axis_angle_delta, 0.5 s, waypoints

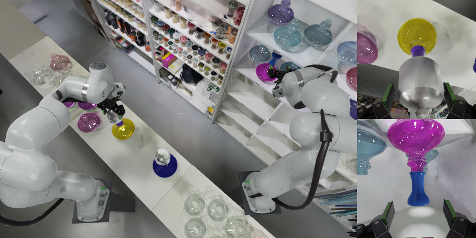R 617 -628 291, 93 -5 -37, 6 100 0, 88. L 374 325 243, -22 8 -97, -37 -93 1, 87. Camera -149 -26 1308, 41 -1 -91, -4 -100 -1

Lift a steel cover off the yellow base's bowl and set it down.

right position: -0.1 0.0 0.0; rotation: -0.80 0.07 0.60 0.3
left position: 0.7 -0.7 -0.3; rotation: 0.63 -0.77 -0.09 0.5; gripper: 3.6
